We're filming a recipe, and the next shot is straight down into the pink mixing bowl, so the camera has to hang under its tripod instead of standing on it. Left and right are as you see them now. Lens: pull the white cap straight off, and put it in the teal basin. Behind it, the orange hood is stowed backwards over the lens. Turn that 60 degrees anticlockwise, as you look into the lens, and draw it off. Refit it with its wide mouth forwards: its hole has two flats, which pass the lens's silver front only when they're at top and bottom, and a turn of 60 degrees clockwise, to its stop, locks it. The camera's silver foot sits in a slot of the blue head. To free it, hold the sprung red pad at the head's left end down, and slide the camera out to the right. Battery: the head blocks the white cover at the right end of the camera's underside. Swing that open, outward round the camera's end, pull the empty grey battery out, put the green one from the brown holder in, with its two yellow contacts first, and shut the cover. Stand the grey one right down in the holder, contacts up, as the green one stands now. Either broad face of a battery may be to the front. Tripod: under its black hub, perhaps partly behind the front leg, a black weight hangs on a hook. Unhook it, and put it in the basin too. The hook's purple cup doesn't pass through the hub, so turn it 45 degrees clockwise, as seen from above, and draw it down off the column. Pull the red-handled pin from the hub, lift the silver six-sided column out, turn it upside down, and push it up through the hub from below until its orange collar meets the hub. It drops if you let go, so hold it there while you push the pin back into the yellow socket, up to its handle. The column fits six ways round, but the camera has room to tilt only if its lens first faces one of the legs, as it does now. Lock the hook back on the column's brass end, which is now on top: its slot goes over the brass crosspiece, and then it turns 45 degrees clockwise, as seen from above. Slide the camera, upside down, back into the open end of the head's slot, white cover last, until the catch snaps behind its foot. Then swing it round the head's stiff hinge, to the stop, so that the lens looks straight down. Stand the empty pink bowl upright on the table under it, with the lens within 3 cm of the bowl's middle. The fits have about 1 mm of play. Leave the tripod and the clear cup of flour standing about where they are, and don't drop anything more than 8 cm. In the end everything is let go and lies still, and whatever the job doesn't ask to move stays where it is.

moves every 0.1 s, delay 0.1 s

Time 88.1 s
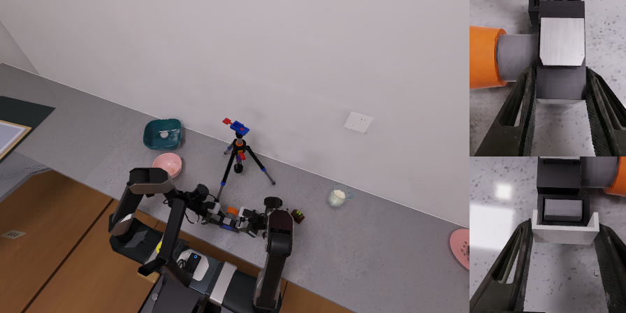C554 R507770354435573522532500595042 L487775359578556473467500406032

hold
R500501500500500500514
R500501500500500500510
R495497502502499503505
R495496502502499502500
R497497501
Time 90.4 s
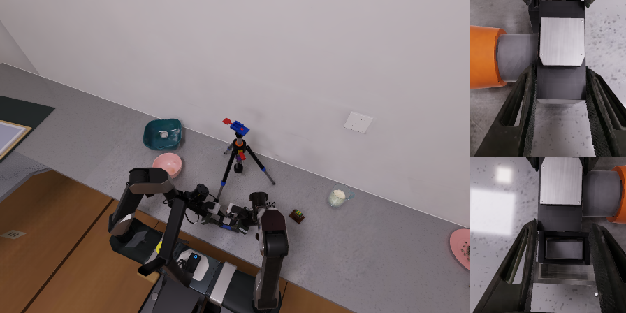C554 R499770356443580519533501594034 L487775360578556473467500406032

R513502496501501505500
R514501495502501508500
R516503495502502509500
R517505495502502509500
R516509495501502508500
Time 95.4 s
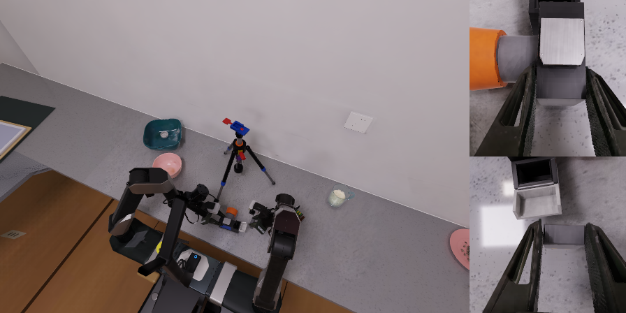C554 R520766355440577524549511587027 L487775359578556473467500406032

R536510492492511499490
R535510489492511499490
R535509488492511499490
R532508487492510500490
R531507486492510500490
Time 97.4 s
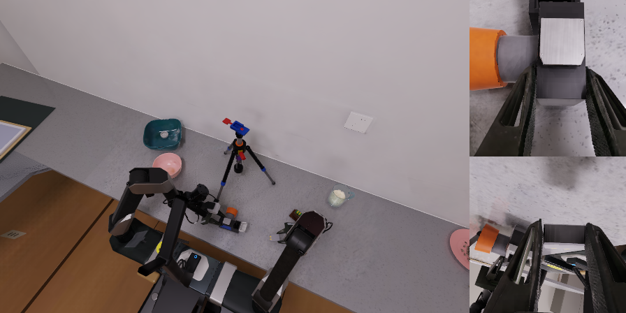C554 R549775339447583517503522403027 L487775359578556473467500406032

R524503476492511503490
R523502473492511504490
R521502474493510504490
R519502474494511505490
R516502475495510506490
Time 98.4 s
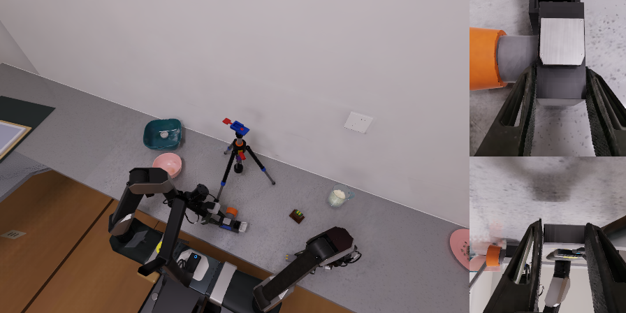C554 R564780318441579515476501403027 L487775359578556473467500406032

R501509496
R501505498
R500505501
R499505502
R499506502
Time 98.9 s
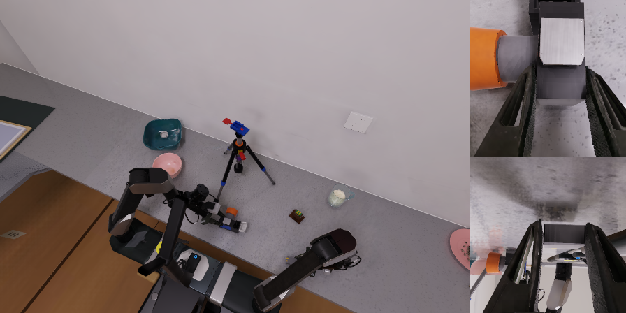C554 R564784317441579516475500403027 L487775359578556473467500406032

R499506502
R499505502
R499503502
R499500502
R500500502
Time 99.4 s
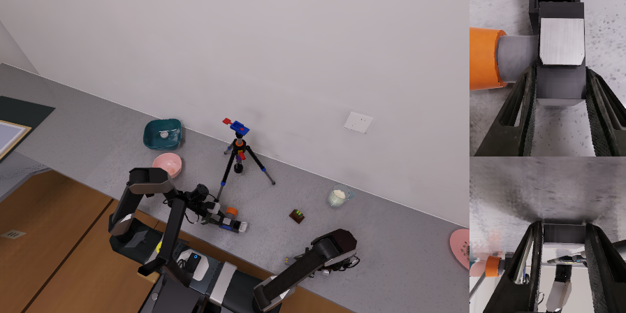C554 R564786317440579516475500403027 L487775359578556473467500406032

R500500502
R500500502
R500500502
R501500502
hold
hold
R501500501500501500514
R501500501500501500514
R500500500500500500511
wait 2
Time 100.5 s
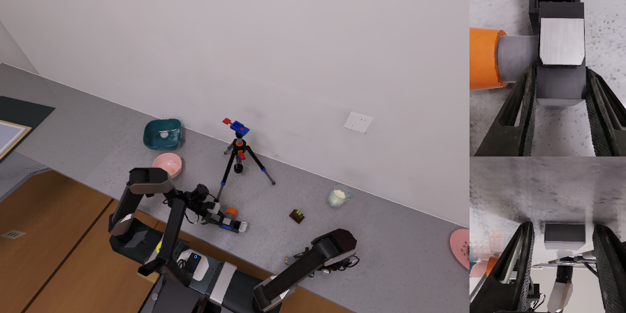C554 R564786317441579516474500403040 L487775359578556473467500406032

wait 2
R506491499
R512483498500499499500
R516483500501495494500
R513486502501491490500
R509489506501488487500
R506491508501486485500
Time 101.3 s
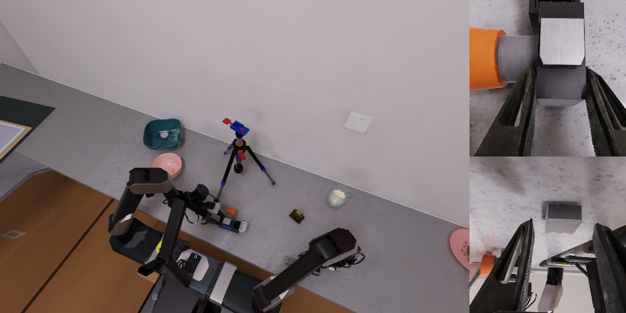C554 R568781317445583511482501402040 L487775359578556473467500406032

R505492510502485484500
R505491511502485484500
R505492512502485484500
R505494513503485484500
R505497515503486484500
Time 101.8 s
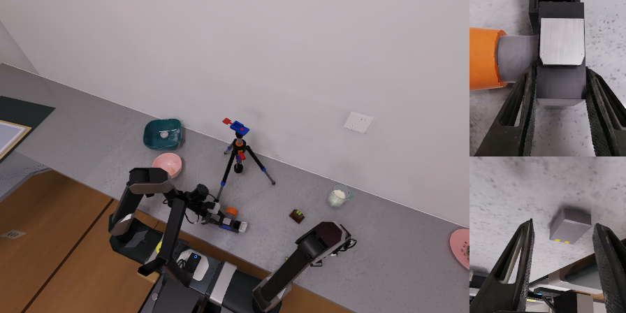C554 R572778322470595500510503401040 L487775359578556473467500406032

R505499516503486484500
R504499518504486484500
R504498519505487484500
R503496520505487484500
R503494521505488483500
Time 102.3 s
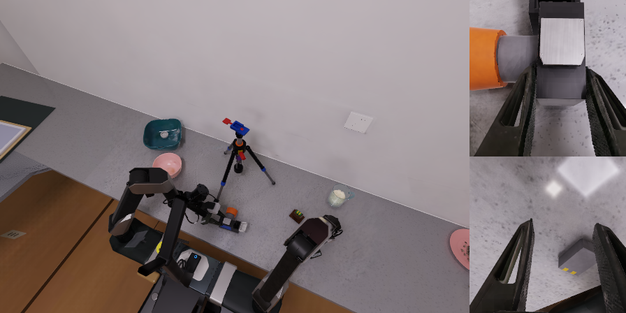C554 R575778329495600501531502405040 L487775359578556473467500406032

R501493523506488483500
R500492524507488484500
R498491525508488484500
R497490525508489484500
R495488525509490484500
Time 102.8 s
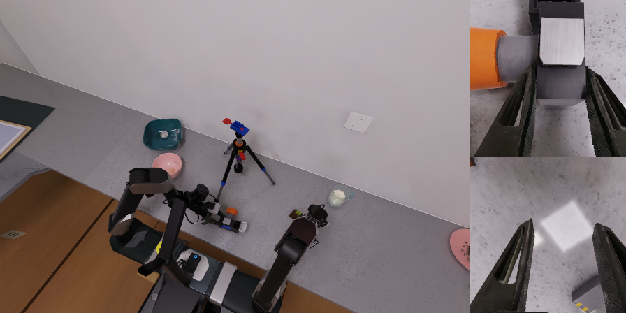C554 R577775341523597512549500413040 L487775359578556473467500406032

R493486525510490484500
R490486525511490484500
R489487525511491485500
R486493524512491486500
R485498523512492486500
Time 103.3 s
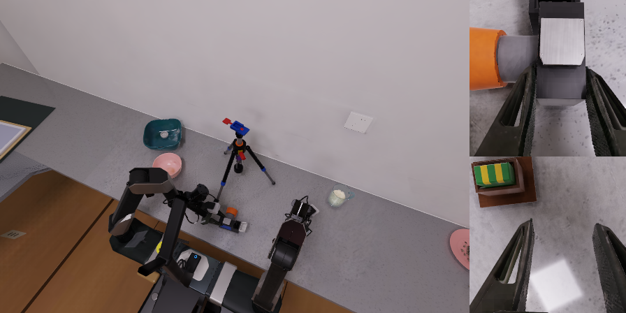C554 R575769354546582534561498421040 L487775359578556473467500406032

R483500518511493488500
R483500515510494490500
R487501509507496493500
R495505507504497497500
R501507506502498498500
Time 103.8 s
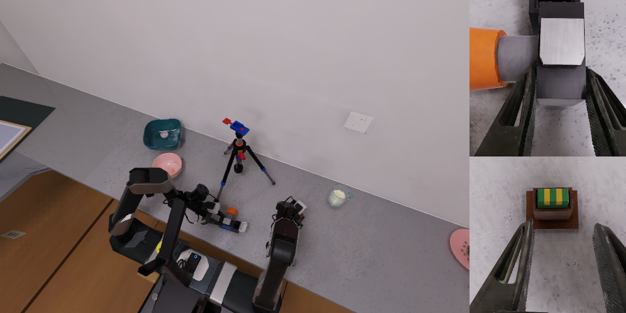C554 R569767362556565552568500426040 L487775359578556473467500406032

R504508505501500498500
R504508504501500499500
R503506503
R504506502
R504505504
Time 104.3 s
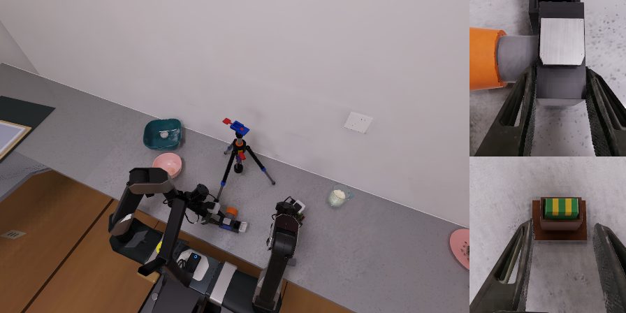C554 R570769365557562554569501427040 L487775359578556473467500406032

R505504504
R503502503
R502501501
hold
hold
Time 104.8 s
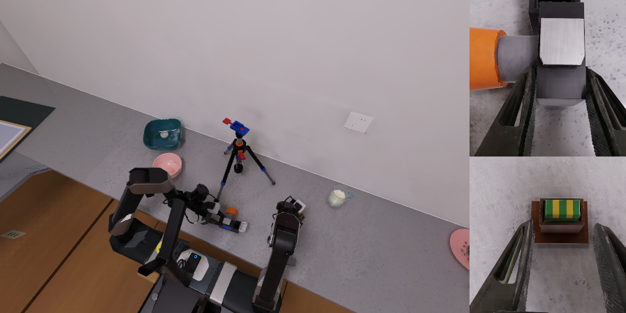C554 R571771366557562554569500427040 L487775359578556473467500406032

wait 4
R505503504501499500500
R507505507502498499500
R508508506501498500500
R504507502
R503506501
R503504503
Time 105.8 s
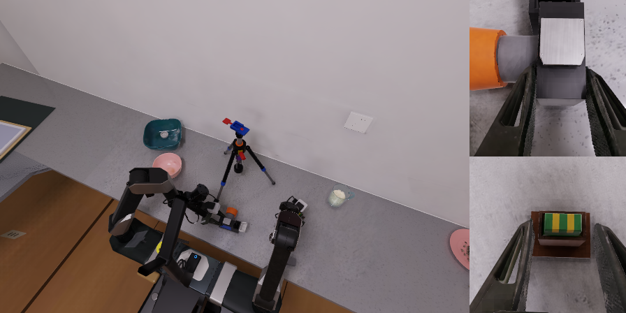C554 R573773368555561556571501429040 L487775359578556473467500406032

R504505504
R504505504
R503505503
R503505503
R502503502
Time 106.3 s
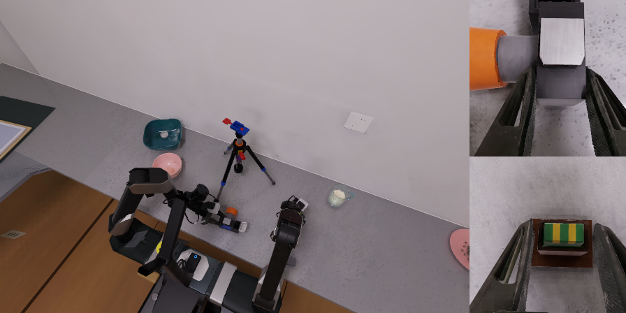C554 R575775370555561557571501429040 L487775359578556473467500406032

hold
R500501500500499500461
R500501500500499500461
R500501499499500500474
R500500499500500500474
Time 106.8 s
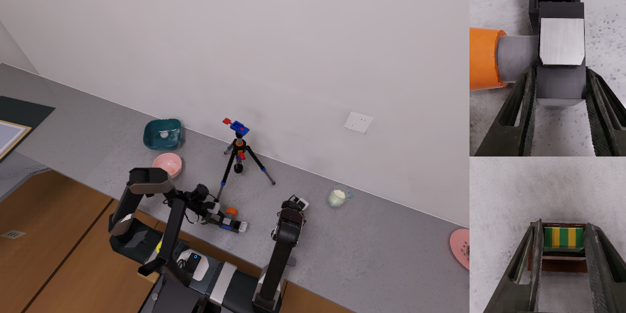C554 R576775371555561557571502430027 L487775359578556473467500406032

R499500499500500500474
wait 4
R500497501
R501494502
R501488503
R502482505
R502471505
R502463504
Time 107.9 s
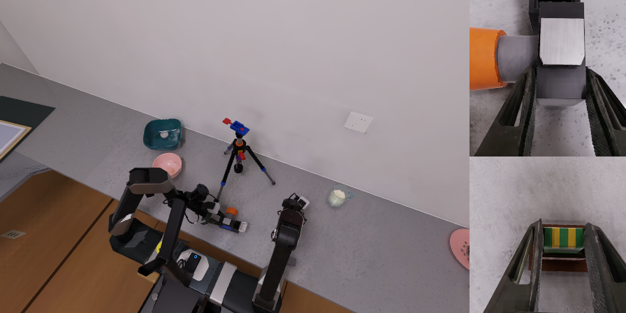C554 R576771371554563555571500430027 L487775359578556473467500406032

R504466501500501502490
R506472498498502505490
R510484491494504510490
R512492487492505514490
R511496487493505512490
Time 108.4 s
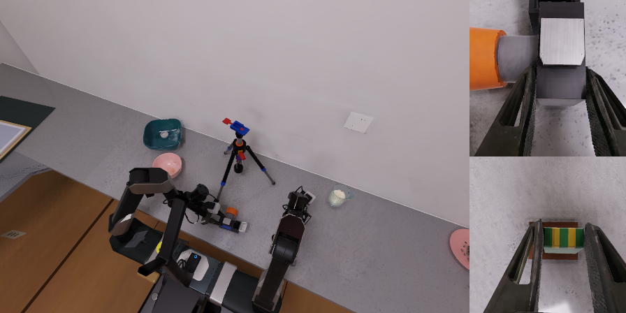C554 R577763368548573549569503428027 L487775359578556473467500406032

R508498489495505508490
R505500490495504507490
R504500490495504508490
R505505485494506512490
R505510480492508515490
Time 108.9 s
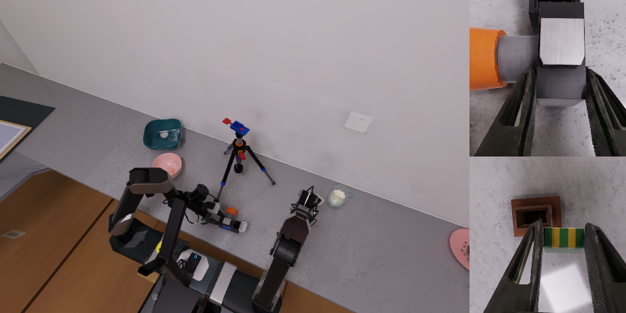C554 R579763362537585537563507423027 L487775359578556473467500406032

R505513477491509516490
R503513478492509516490
R502511478492510516490
R500509478492511517490
R499508479493511517490
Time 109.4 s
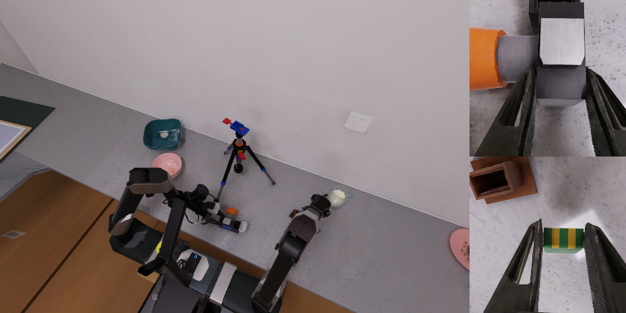C554 R578769351514597521548512413027 L487775359578556473467500406032

R498508479493511516490
R497507480493512516490
R496506481494512516490
R496504482495512516490
R495503482494513516490
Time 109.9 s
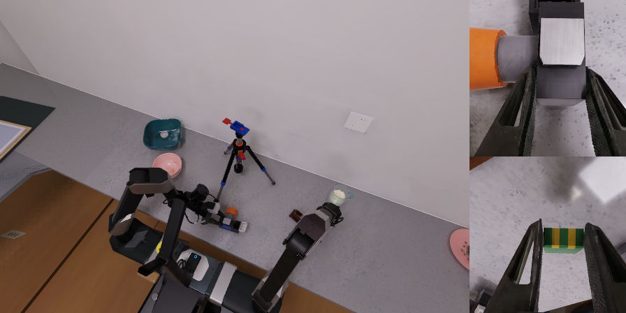C554 R575772341488599511527514405027 L487775359578556473467500406032

R495502484494513516490
R495501486495513516490
R496505487496513516490
R496508488495514515490
R495510489495514515490
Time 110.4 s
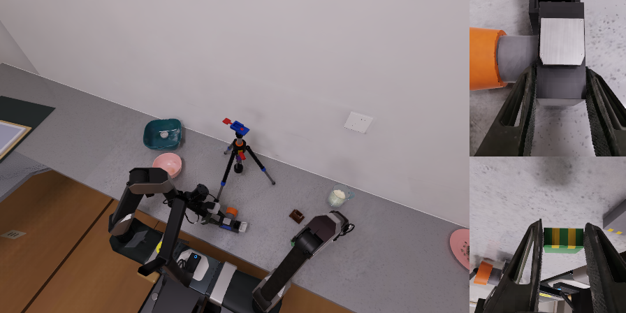C554 R571772334463592509502511401027 L487775359578556473467500406032

R495510490496514516490
R495511491495514516490
R495512491495514515490
R497515494497509510490
R500516496498505506490
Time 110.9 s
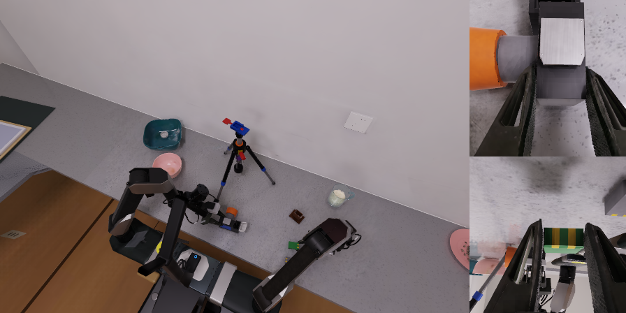C554 R568777330444581515478502402027 L487775359578556473467500406032

R500516498499503503490
R500512499499502502490
R499509499
R499508500
R499508500
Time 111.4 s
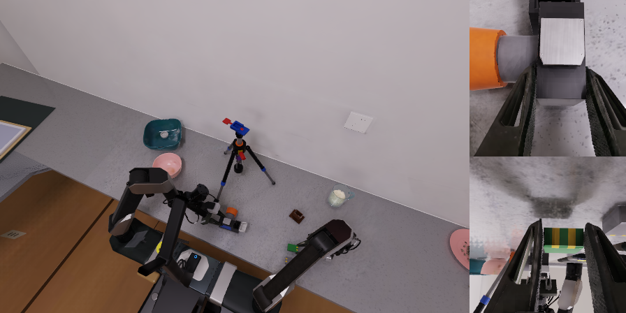C554 R568783329441579516475500403027 L487775359578556473467500406032

R499508500
R499507501
R499505501
R499504500
R499502500
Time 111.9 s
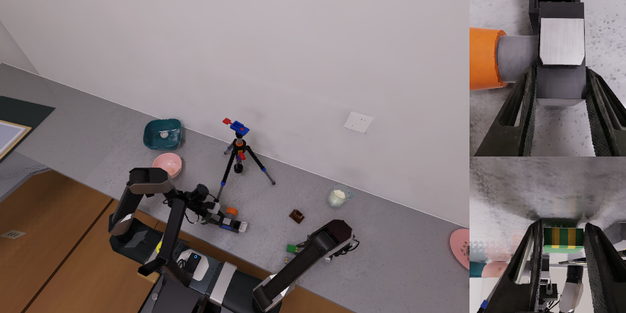C554 R568786329441579516474500403027 L487775359578556473467500406032

hold
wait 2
R500500501500500500514
R500500501500500500514
R500500500500500500512
hold
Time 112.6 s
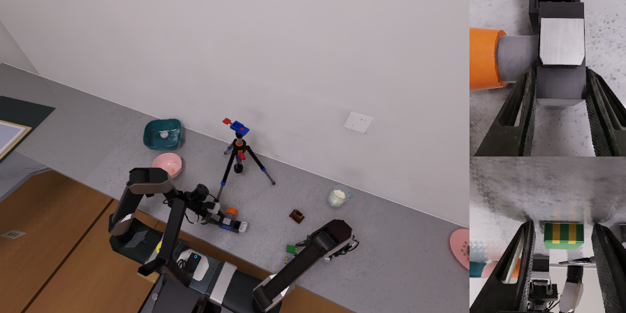C554 R568786330441579516474500403039 L487775359578556473467500406032

hold
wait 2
R506493499500499500500
R511485498500498499500
R507483498498494496500
R500485498495490495500
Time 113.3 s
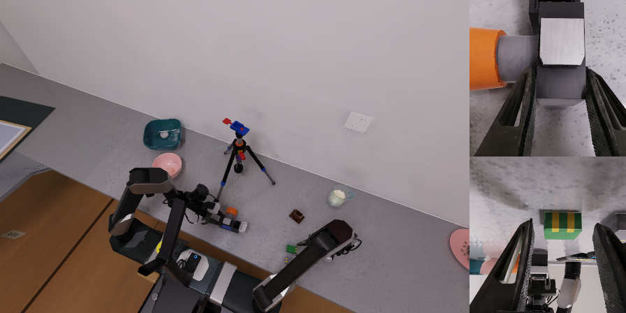C554 R569782328440579512477497403040 L487775359578556473467500406032

R491488500494486493500
R486491501493484492500
R483492500493484491500
R483493499493483491500
R485495499494483490500
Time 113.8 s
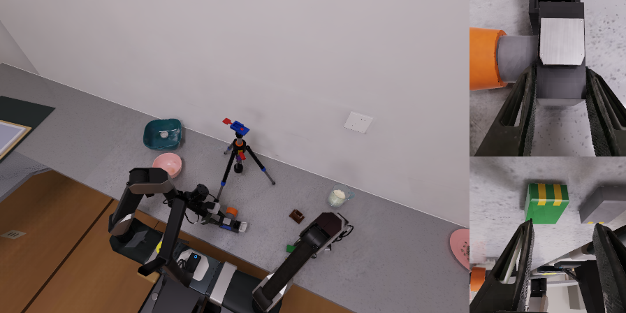C554 R564779327451586486502485401040 L487775359578556473467500406032

R487496500494483489500
R488497500495484489500
R489498500496484489500
R490498500496484489500
R490497501497484489500
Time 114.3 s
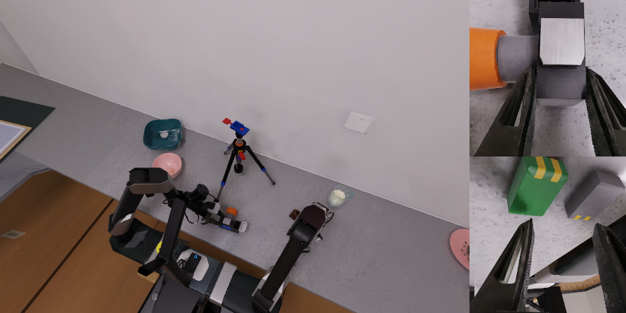C554 R560778326472591468522473406040 L487775359578556473467500406032

R492497502498486490500
R494497502499489492500
R496498501502472505500
R498498500504454518500
R500499500505450521500
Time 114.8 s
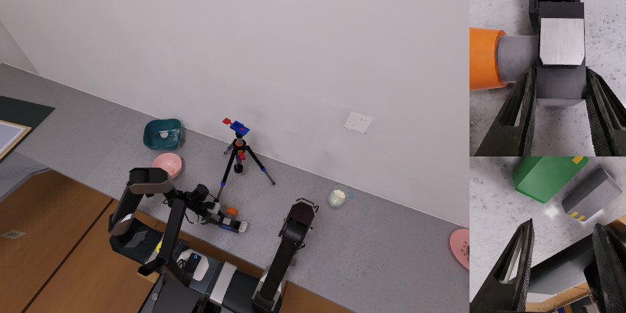C554 R557777327490592461556473422040 L487775359578556473467500406032

R501499500505450521500
R501499500505450521500
R501499500505451521500
R500500500504451521500
R500500500504451520500
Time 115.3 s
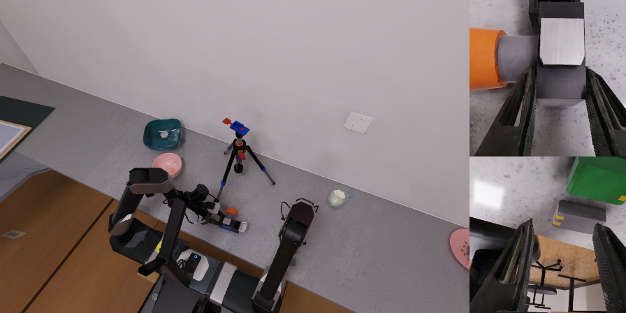C554 R557777327490591461599512503040 L487775359578556473467500406032

R501500500505450521500
R501499500505450521500
R499499501502468508500
R498499502500486495500
R495498503499488490500
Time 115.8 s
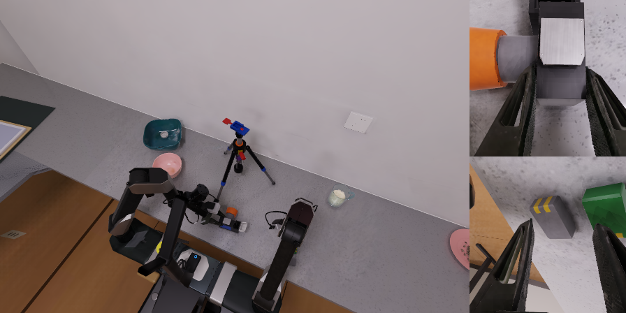C554 R557778327497591460563533570040 L487775359578556473467500406032

R494497503499485488500
R493497505501484487500
R493496505502484487500
R493496506503485487500
R492496507503485487500
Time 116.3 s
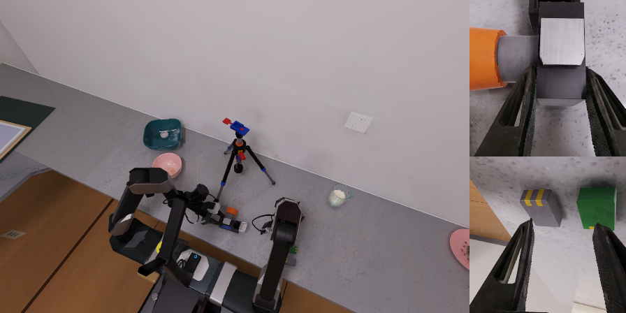C554 R556777329525589462552521583040 L487775359578556473467500406032

R492499508504484487500
R491501508504484488500
R491502507505486488500
R492503508506486488500
R497506504504490493500
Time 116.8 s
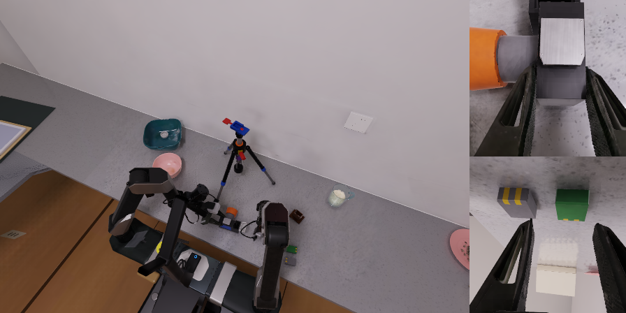C554 R553777333553581477533505594040 L487775359578556473467500406032

R501508500501495497500
R505507498
R505506498500499499500
R505506498500499498500
R505506498
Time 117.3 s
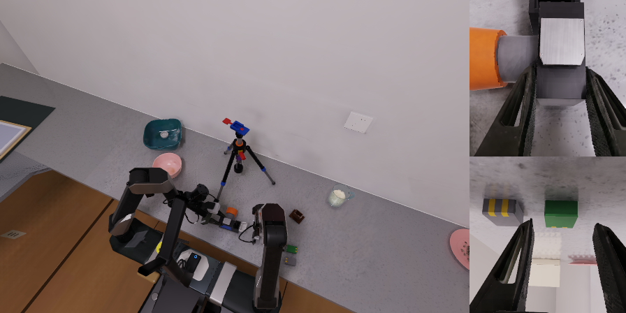C554 R554780334559579484526500597040 L487775359578556473467500406032

R505506498
R504504498
R502502498
hold
hold
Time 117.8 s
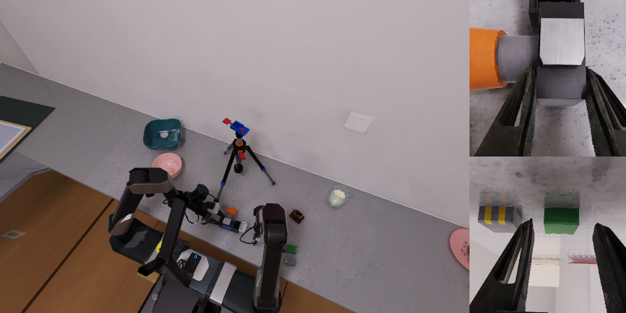C554 R555782333560579484526500597040 L487775359578556473467500406032

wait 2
R505502498500499500500
R508505497
R509505496
R505502498
R504503498
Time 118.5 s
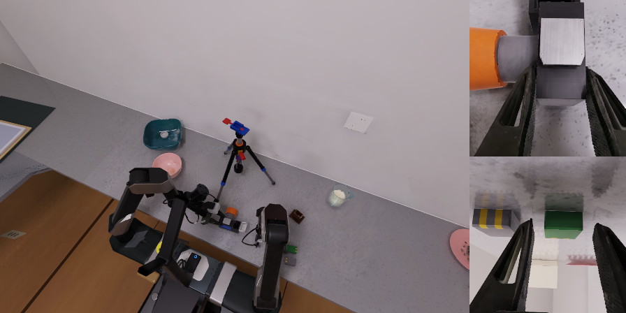C554 R557783332560578485525500597040 L487775359578556473467500406032

R504504499
R505506498499499500500
R504504498
R503503498
R503503499
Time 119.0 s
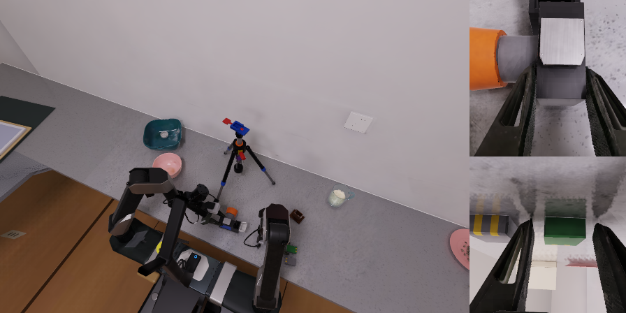C554 R559785332560578485524500597040 L487775359578556473467500406032

R502502499
hold
R500500500500500500460
R500500500500500500460
R500500500500500500474
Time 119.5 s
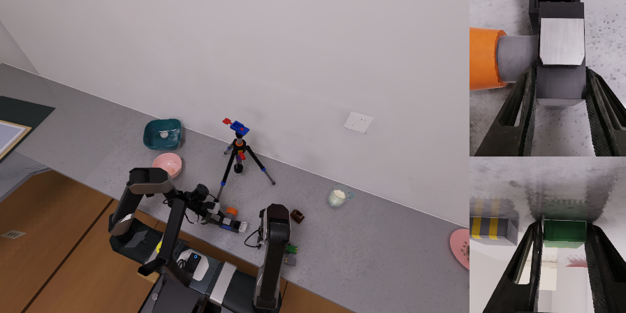C554 R560786332560578485524500597027 L487775359578556473467500406032

R500500500500500500474
R500500500500500500474
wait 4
R499487501
R498475503501500500490
R494467508505501504490
R489465511507502508490
R483468513509503512490
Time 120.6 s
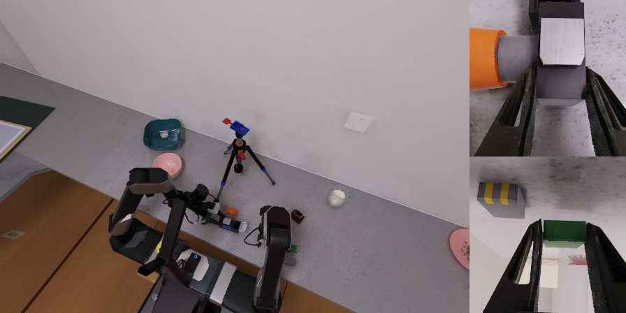C554 R558778331557581483525502597027 L487775359578556473467500406032

R477474516510503516490
R474477515510503517490
R474478514510503517490
R473483515509502518490
R472488516509502518490
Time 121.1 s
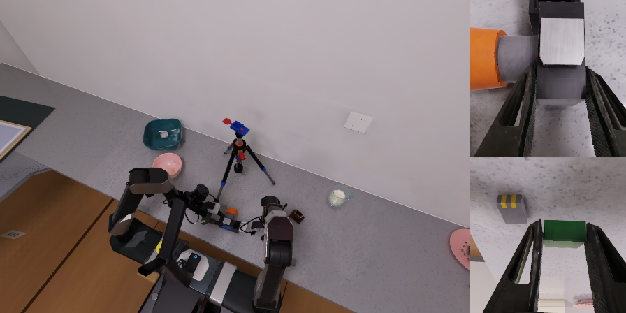C554 R546768337530595493531497595027 L487775359578556473467500406032

R471490515509502518490
R471490514508502518490
R471488515508501518490
R471488516508501519490
R471488515507501519490
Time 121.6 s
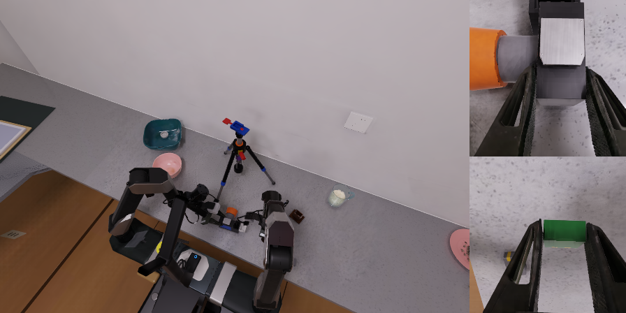C554 R530763345493599507536496593027 L487775359578556473467500406032

R471488514507500518490
R471486514507500519490
R471485513507499519490
R473488511506499519490
R473491509505499519490
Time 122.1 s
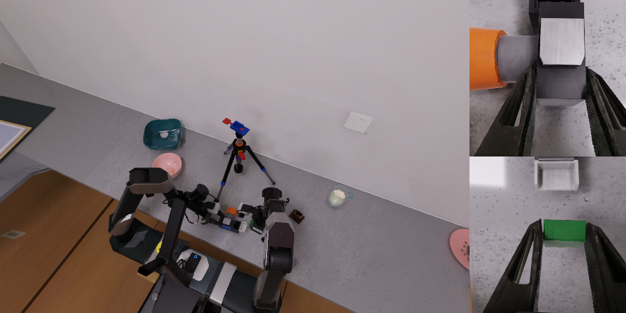C554 R515757352460590518536497593027 L487775359578556473467500406032

R474496508505499519490
R475501506504498518490
R486503503502498510490
R489505502501499509490
R486504503503499513490
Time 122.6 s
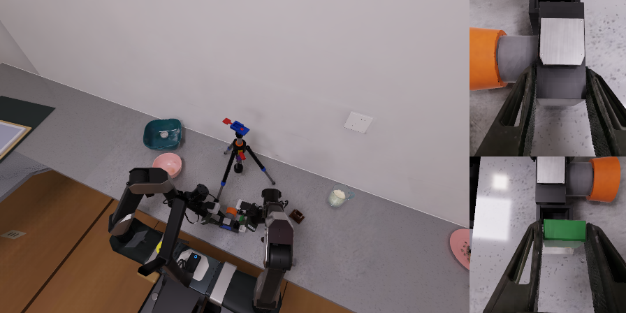C554 R505756355438574524534499594027 L487775359578556473467500406032

R491505500501499508490
R497509499499500503490
R498510500500500502490
R498509499
R499508499
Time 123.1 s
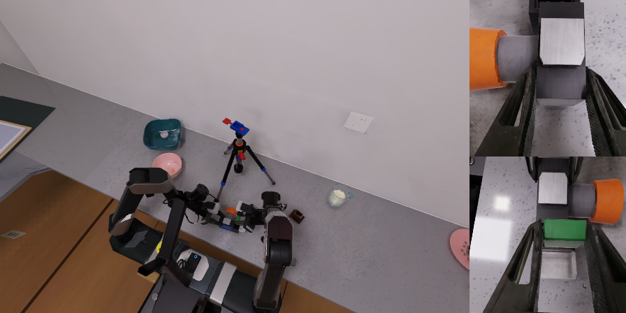C554 R503760356432569524533500594027 L487775359578556473467500406032

R499507500
R499505500
R499506499
R499506500
R499505499
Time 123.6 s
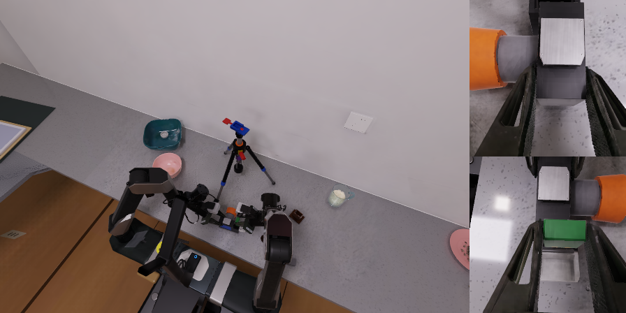C554 R503762356432569525534500594027 L487775359578556473467500406032

R500503499
hold
hold
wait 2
R498502500500499500490
R496505500
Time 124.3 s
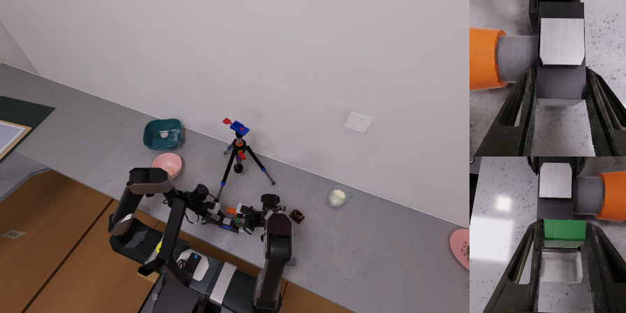C554 R503764356431569524534500594027 L487775359578556473467500406032

R496505499
R497505498
R498505499
R498504500
R499503499
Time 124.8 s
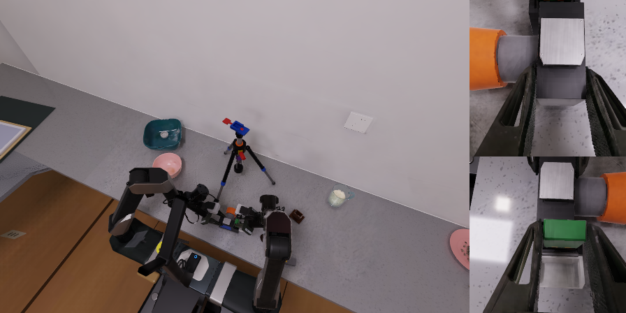C554 R502766356431568524533500594027 L487775359578556473467500406032

hold
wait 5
R500501500
R500502499
R500504499
R500505499
